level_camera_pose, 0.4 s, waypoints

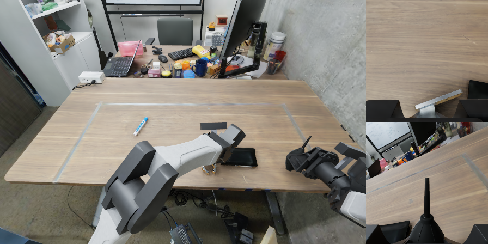R 397 544 331, -13 28 95, 91 42 1, 40. L 98 611 377, -9 75 65, 100 5 8, 22. Camera 633, 0 72 69, 100 0 0
R599636333487528595591542501040 L525653344491575565600505508022

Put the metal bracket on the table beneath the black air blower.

R599636333487528595591542501015 L524654346488574567599505511000
